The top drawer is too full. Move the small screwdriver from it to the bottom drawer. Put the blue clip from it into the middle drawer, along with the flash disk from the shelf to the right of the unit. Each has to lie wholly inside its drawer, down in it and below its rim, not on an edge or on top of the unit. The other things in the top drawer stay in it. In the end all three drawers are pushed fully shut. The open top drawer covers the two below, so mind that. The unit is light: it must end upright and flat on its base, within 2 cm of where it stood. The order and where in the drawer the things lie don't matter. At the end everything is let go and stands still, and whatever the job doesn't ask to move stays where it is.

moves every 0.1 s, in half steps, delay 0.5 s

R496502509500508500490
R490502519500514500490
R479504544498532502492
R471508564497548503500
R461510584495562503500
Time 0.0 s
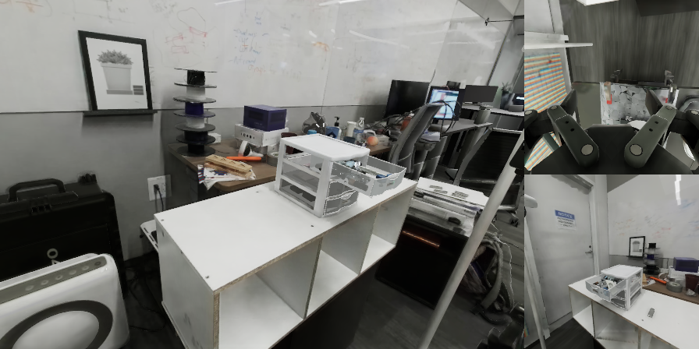C522 R588530329473596488576529558089e679446244

R458512597492572502500
R452512607492576502500
R449510612490578502500
R447512614490578502500
R447512614491578504500
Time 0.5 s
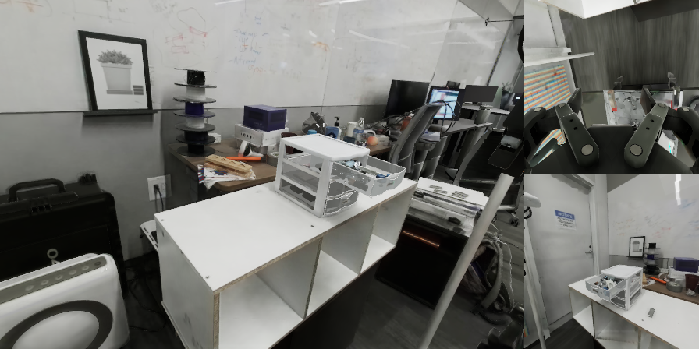C522 R585531335469595493585531542079e675444247

R446512616489580505500
R445512614489580506500
R445512614489580506500
R443512615492578508500
R443512615492578508500
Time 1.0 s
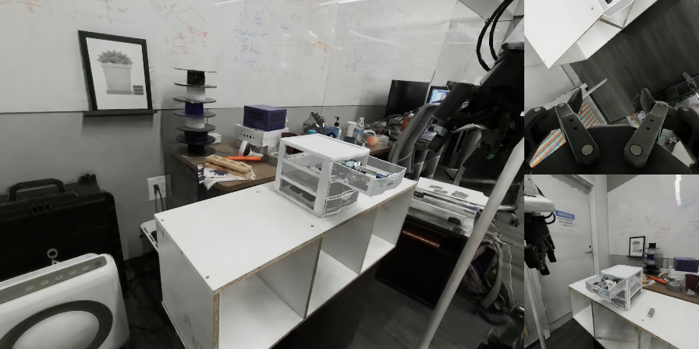C522 R577533354466594507594535498079e663436255

R445514614492578510500
R448522610492570508500
R450530605493560508500
R453542592495544505500
R454554580495530503500
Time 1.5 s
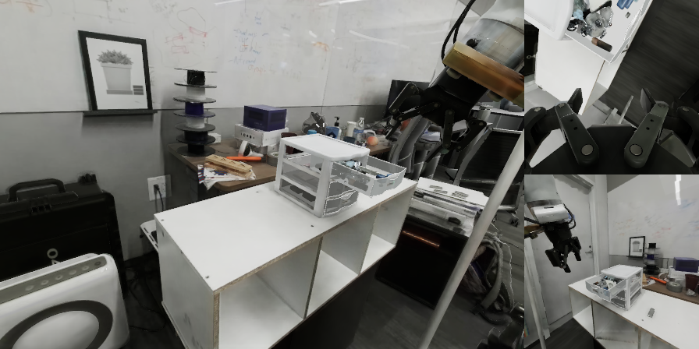C522 R568535372467592520579538452079e649432267

R462550562497518503500
R470544550497510503500
R479526535498506500500
R487510525
R492498518
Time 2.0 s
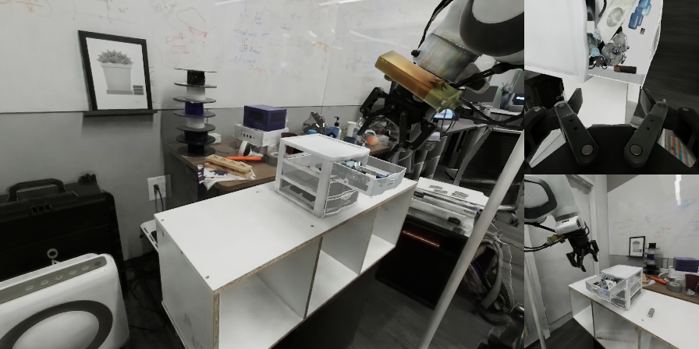C522 R561540388472592528557539428079e638431281

R495494513
R496494511
R498496509
R497498507
R499500504
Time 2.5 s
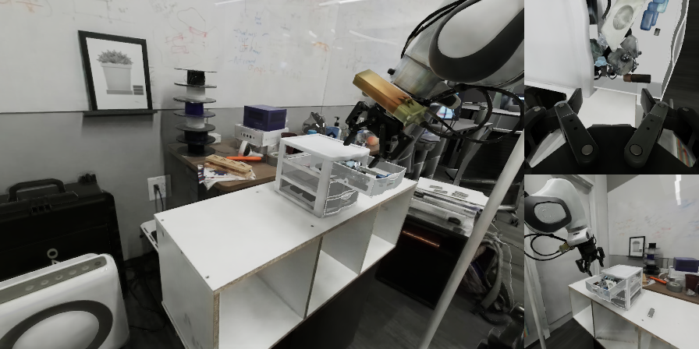C522 R557546392472592527554538425079e634432291

hold
hold
hold
hold
hold
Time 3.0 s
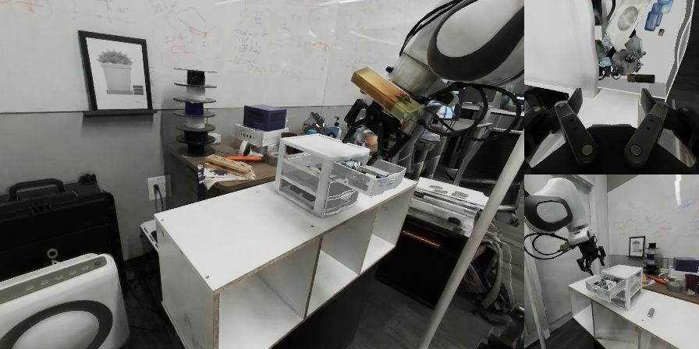C522 R557545394473592528553539425079e634433291

hold
R502506500
R504510499
R506516501
R508520500
R509518502
R508520500
R506520501
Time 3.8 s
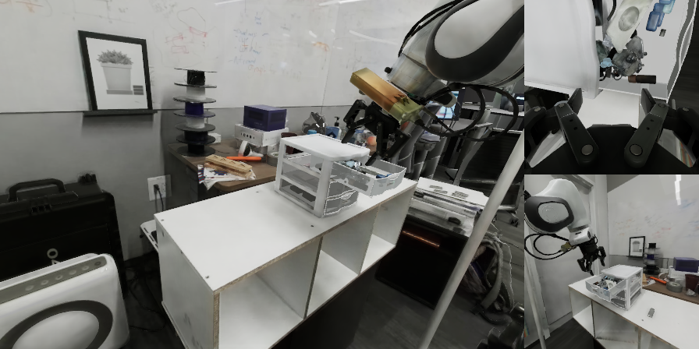C522 R557546394473592528553539425079e634433292

R506520499502500500500
R508522498
R507522496
R508518498
R511514494500500500500
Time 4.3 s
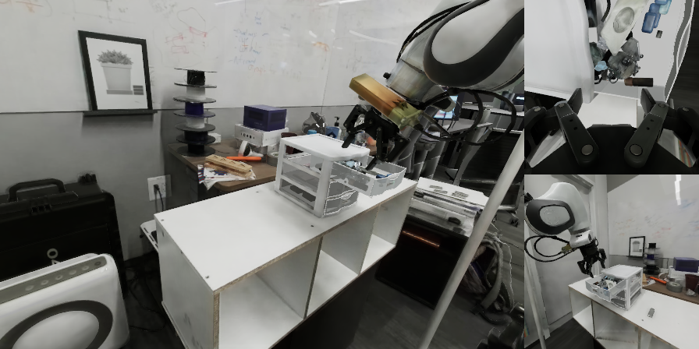C522 R558549394474593526553537423079e633433294

R512512489498500498500
R515510486495500497500
R518510482495500495500
R520510479492500493500
R520510479492500493500
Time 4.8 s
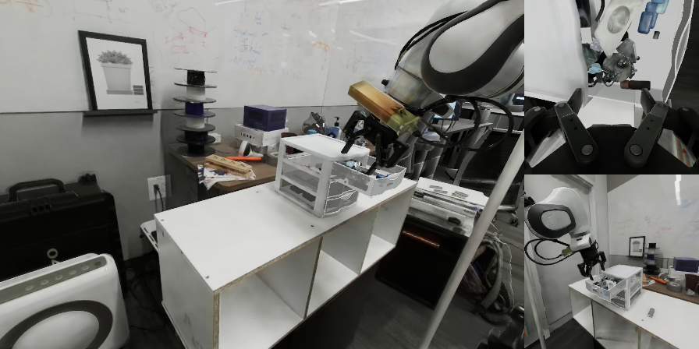C522 R558552393474593525554535423079e633434295

R520508479492500492500
R520504481492500493500
R519504484488500490500
R519504484485498487500
R515506486482498485500
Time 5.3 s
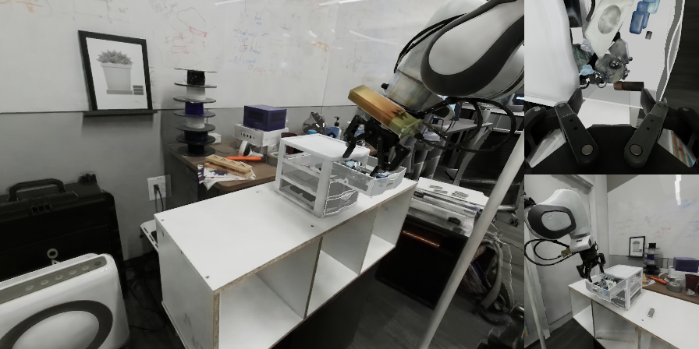C522 R559554391476595522554532422079e633434296

R512508491480498484500
R509512494478500484500
R505514497478500484500
R504518499479500486500
R503522497479498486500
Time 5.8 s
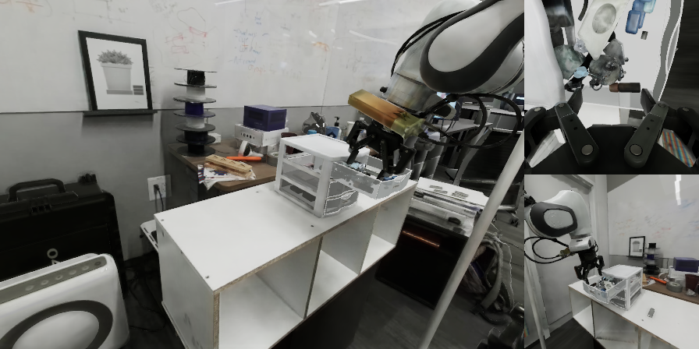C522 R562556387483598514557521421079e632434297

R502518500486498491500
R500520500490498494500
R500520498495500497500
R503520493495500497500
R503514493
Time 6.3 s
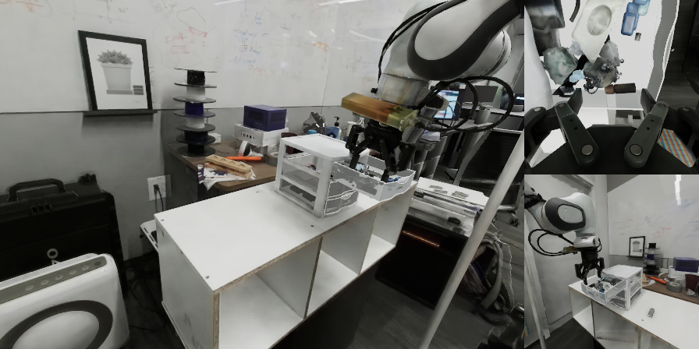C522 R564557386492600501559505419079e631435300

R503514493
R503514493
R503514493
R503512493
R501508494
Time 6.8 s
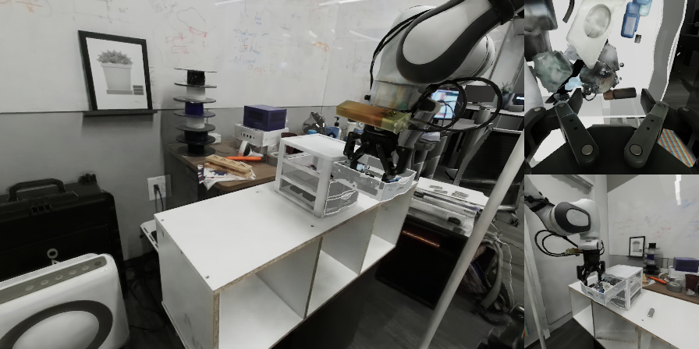C522 R564561386495600497559500419079e630436304

R501506496
R501504496
R501504496
R501504496
R499504494
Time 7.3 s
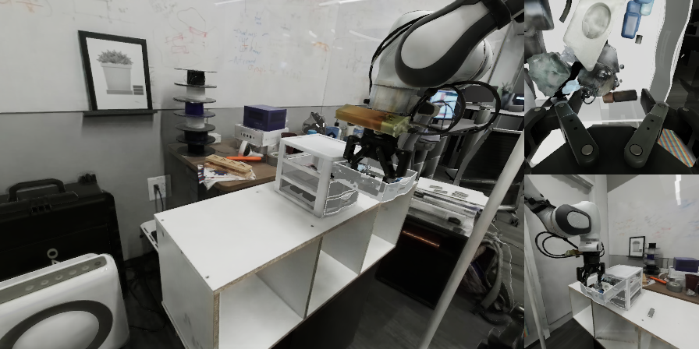C522 R565562385495600496559499419079e630437305

R499504494
R499502496
hold
hold
hold
R498498502502500502460
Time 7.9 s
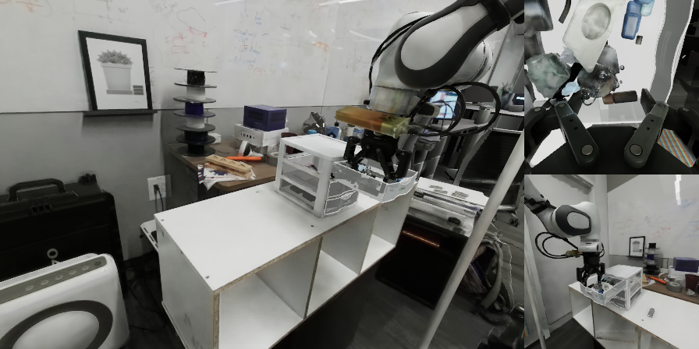C522 R565563385496600496559499419079e630437305

R498498502500500502460
R500498500500500500460
R500498498500500500460
R500498498500500500460
R502498498500500500460
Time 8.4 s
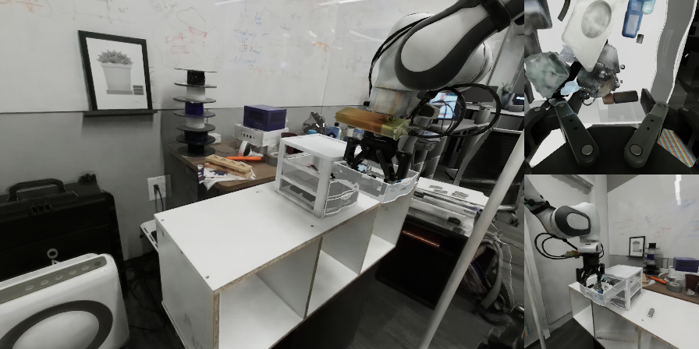C522 R565563385496600496559499419076e629437305

R502498498500500500460
R502498498500500500460
hold
hold
hold
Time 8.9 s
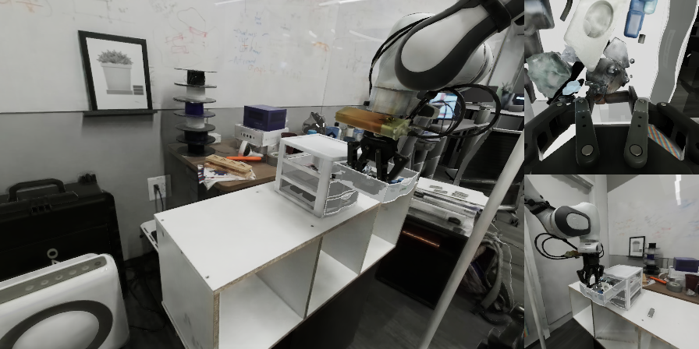C522 R565563385496600496559500419047e629437305

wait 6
R500482502
R503464503
R498422511
R498388517
R482378537
R467382556
R449420583497498497490
R435456606499498494490
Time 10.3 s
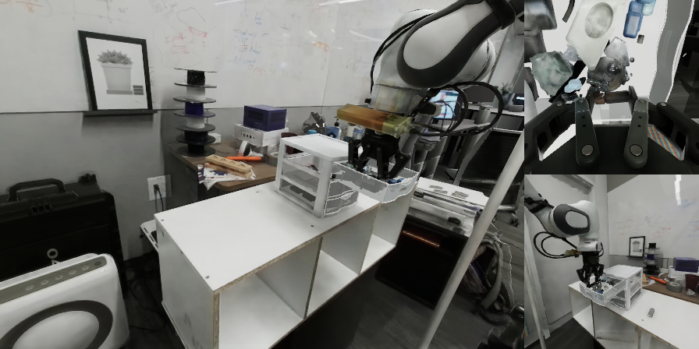C522 R565561385495600497559501419047e630436303

R431492622498498492490
R429518631498500490490
R436544617496502491490
R444560600496502491490
R460562570496502493490
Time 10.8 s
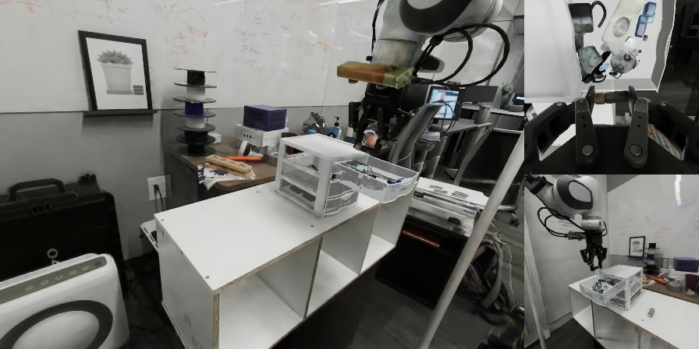C522 R560538394495600500559503419047e630436302

R474558549496502493490
R487538532497502495490
R493522524499502494490
R496510519
R496506517
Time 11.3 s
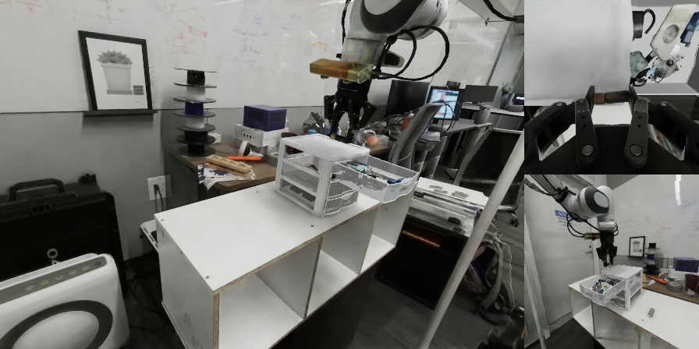C522 R550543410497600501560503420047e624443316

R497506515
R499508515
R499510513
R498510511
R497506507
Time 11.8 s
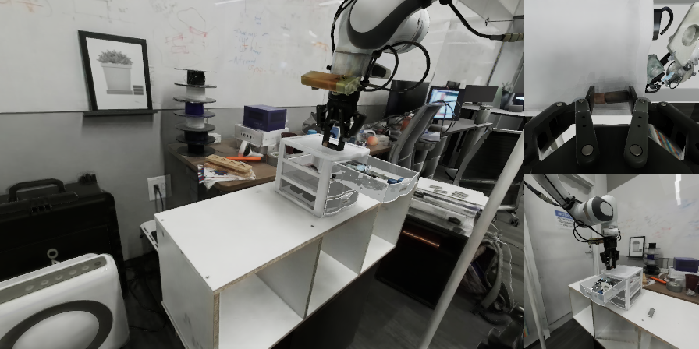C522 R549546412498600500560502420047e621447320

hold
hold
R502496498
R501496496
R503498495
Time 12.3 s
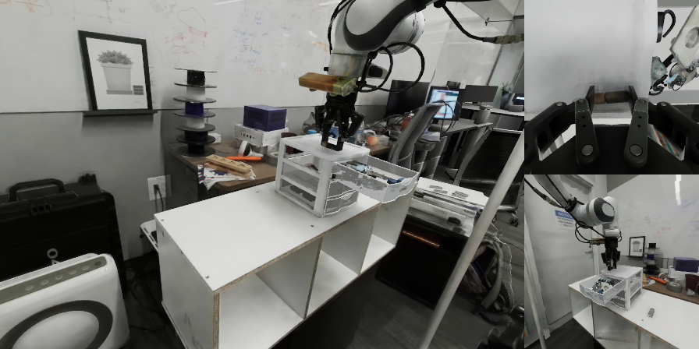C522 R549548414500600500559500419047e620448322

R503498495
R503498495
R503498495
R503498495
R503498495
R503498495
R503498495
R503498495
R503500495
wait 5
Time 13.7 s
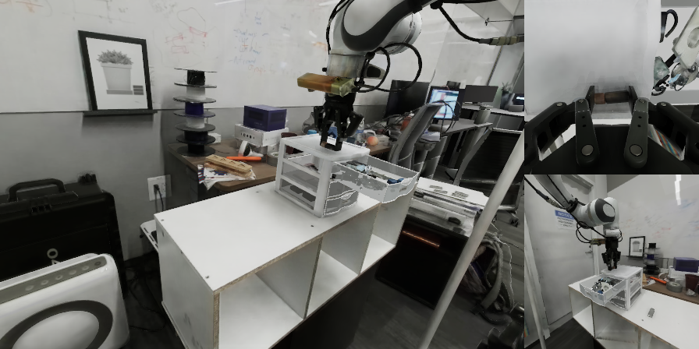C522 R548547414500600500559500419047e620449322

hold
R499500504500500502514
R499500504500500502512
R498500502500500502512
R497500503500500502505
R497500503
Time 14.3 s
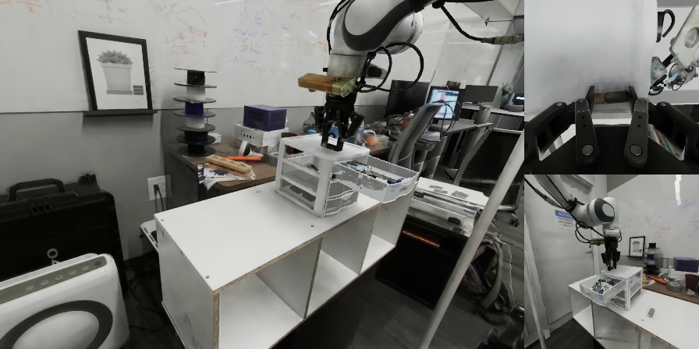C522 R549548413501600500559499419047e620448322

R497500503
hold
hold
hold
hold
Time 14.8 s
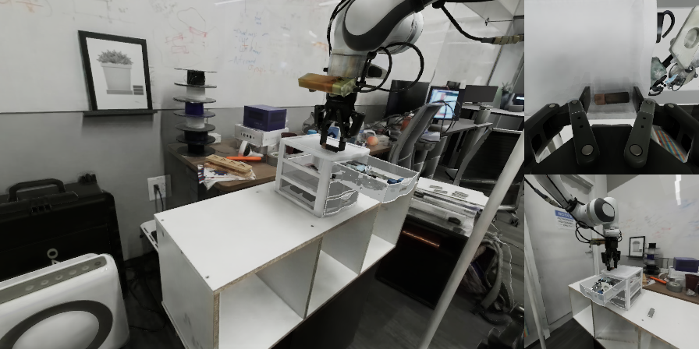C522 R549547414501600500559500419059e620448322

hold
R500484500
R500468500
R510456492500502500500
R521446483
R550460458498506498500
R578478436495510497500
R611498408495514497500
R632508391497518497500
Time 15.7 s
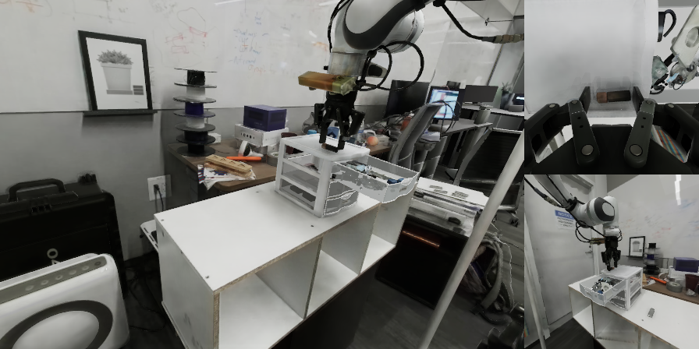C522 R548546414499600501559501419059e620448321

R633516387500518498500
R627520388502516498500
R604528403502512500500
R583536420504508499500
R557536442
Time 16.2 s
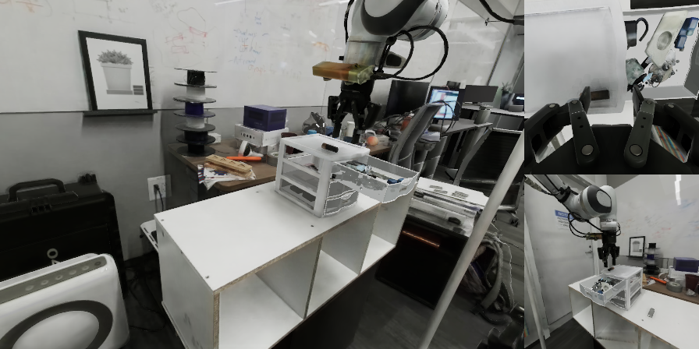C522 R559541406499600499553500415059e626441312

R538534459
R521520477
R512508489
R505498497
R502494500
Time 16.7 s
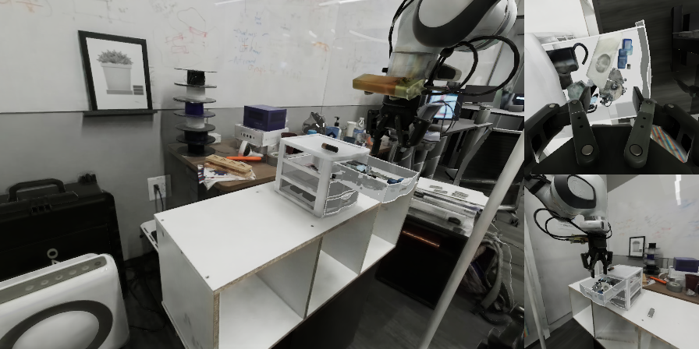C522 R578547391500600499547499412059e634434298

R502494500
R502496500
hold
hold
hold
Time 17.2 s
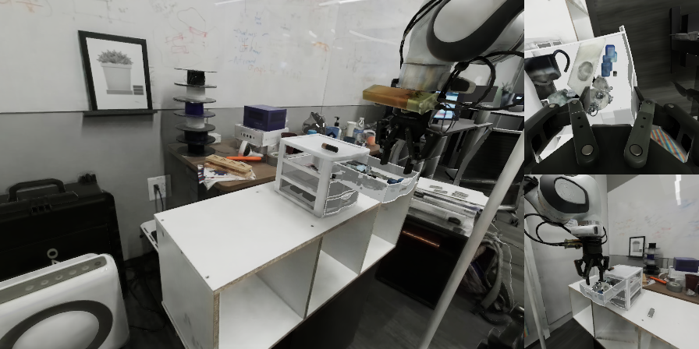C522 R580550388500600500546500411059e635433295

hold
hold
R498500500500500500460
R498500500500500500460
R498500500500500500460
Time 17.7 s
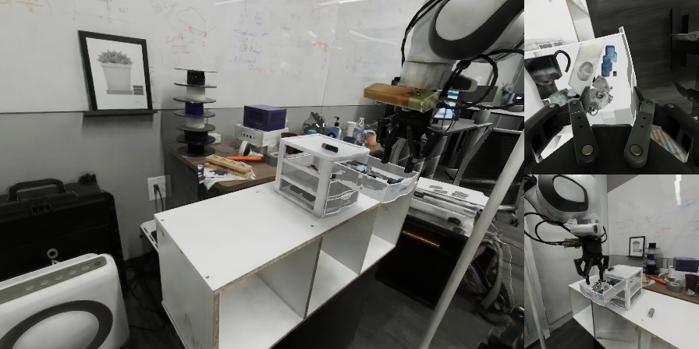C522 R581550388500600500546500411059e636433294

R498500500500500500460
R498500500500500500466
R498500500500500500476
R498500500500500500485
hold
hold
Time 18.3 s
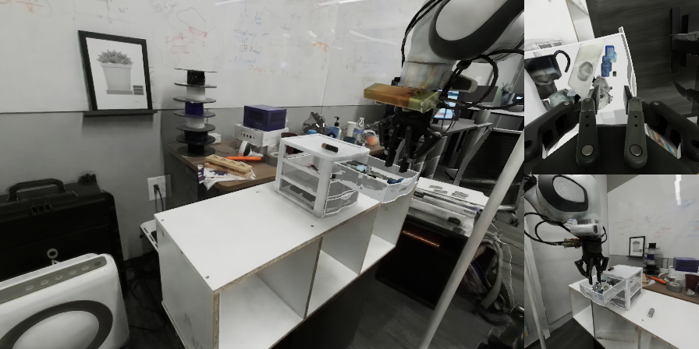C522 R581550388500600500546500411025e636433294

hold
hold
hold
hold
hold
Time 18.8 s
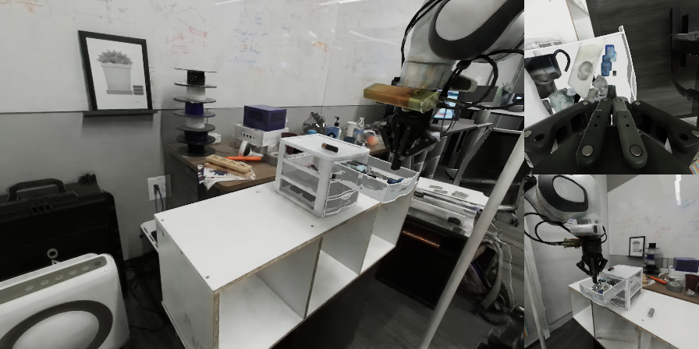C522 R581550388500600501546501411000e635433294

hold
R500506502
R500512502
R500516502
R500522500
R500526500
R500528500498498498500
R500530502
R500530502
R500528502
R502528502
R504528501
R504526501
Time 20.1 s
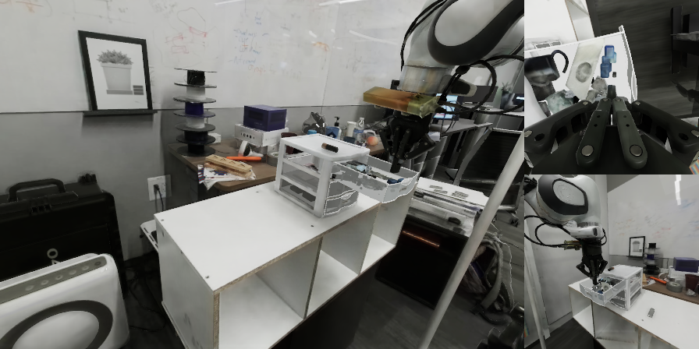C522 R581552388500600500546500411000e635433295

R504528501
R504528501
R504528501
R504528501
R505528503
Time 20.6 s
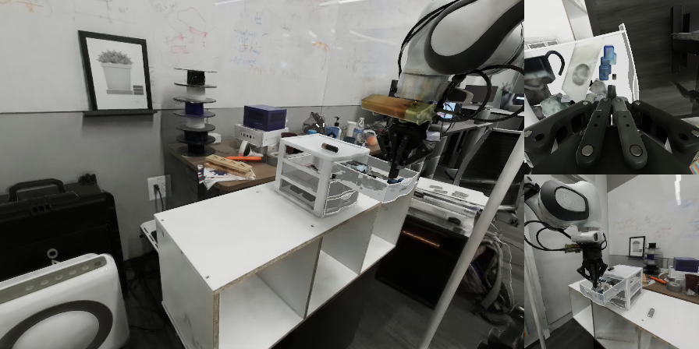C522 R581556388500600500546500411000e634434297

R505528503
R502522510
R501518514
R500514516
R500510516
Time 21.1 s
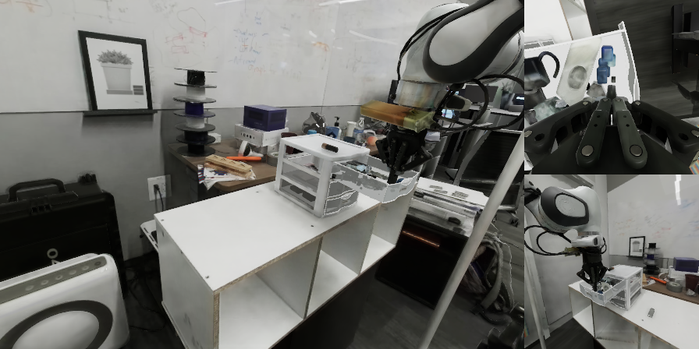C522 R580559387499600499546500411000e634434298

R501508514
R501506514
R501506512
R501506512
R503506512
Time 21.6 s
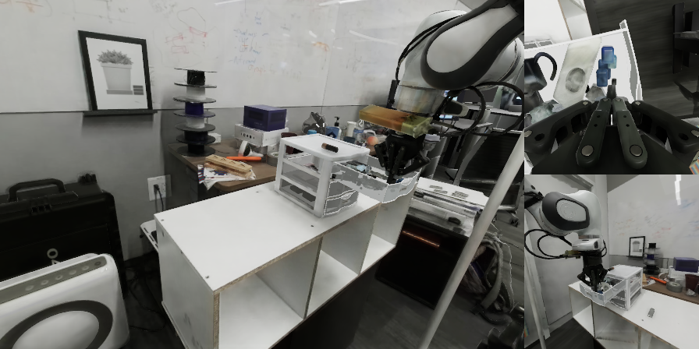C522 R580561388499600499546500411000e633434300

R502506508
R501504504
hold
hold
R499498496
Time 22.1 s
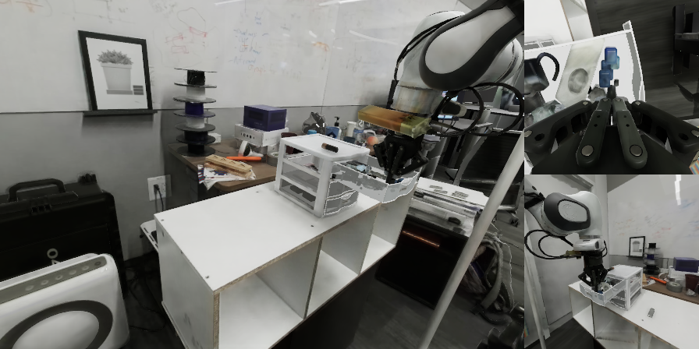C522 R580561389500600500547500412000e633435301

R499496496
R499498496
R499498496
R501498496
R501498496
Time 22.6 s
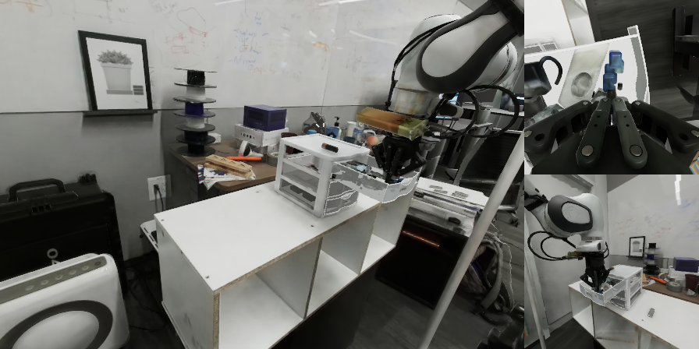C522 R580562390500600500548500412000e633435302

R502498498
R502498498
R503498497
R503498497
R502498498
R502498498
R502498498
R502498498
R502498498
R502498498500500500521
R502498498500500500521
R502498498500500500517
R502500498500500500508
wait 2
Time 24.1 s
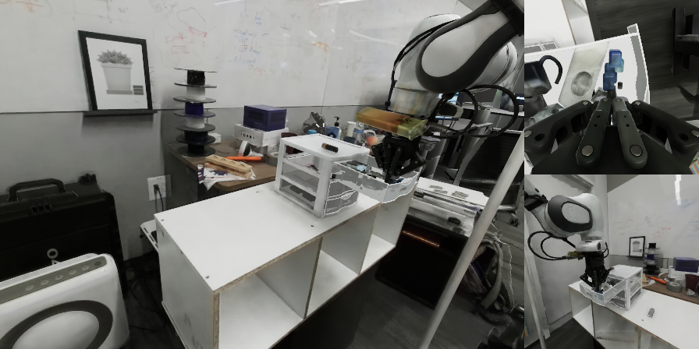C522 R580562390500600500547500412004e633435302

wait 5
R505500503
R510500506
R510500506
R514500507
R516500509
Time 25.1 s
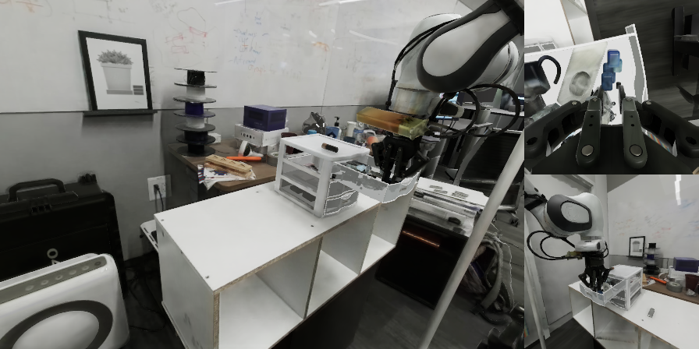C522 R580562389500600500547499412021e633435301

R514500507
R516500509
R517500511
R515500511
R517500511
R519500512
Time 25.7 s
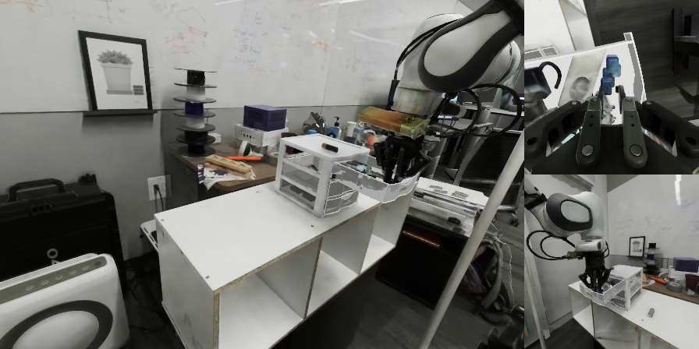C522 R582562390501600500546499411021e633435301

R517500511
R514500509
R510500506
R507500505
R505500503
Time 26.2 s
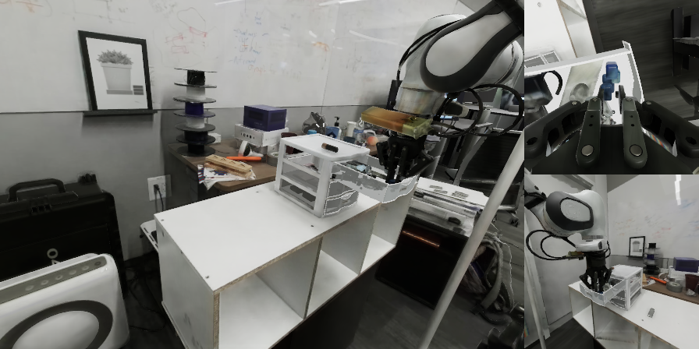C522 R584562391501600500545500411021e633435301

R500502502
R498502500
R496502499
R496502499
R496500501
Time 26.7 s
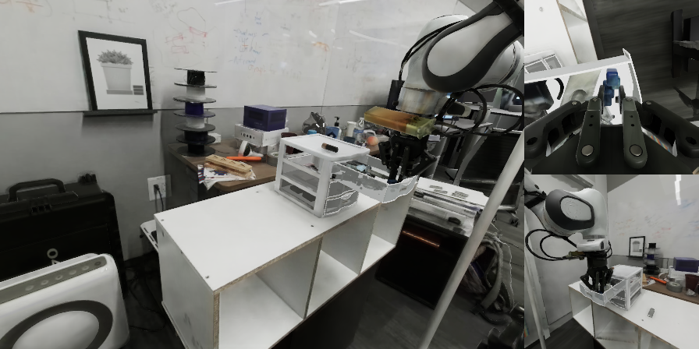C522 R586562392501600500546500411021e634435301

hold
hold
R498500502500502502479
R498500500500502502479
R496500501500502502482
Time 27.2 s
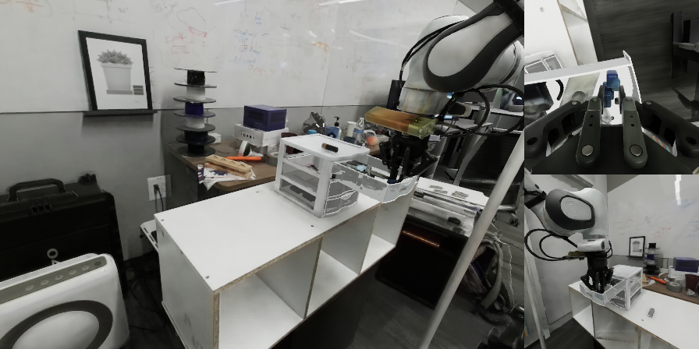C522 R586562392501600500547499412021e634435301

R496500501500502502488
R496500501500500502488
R498500500500500500488
hold
hold
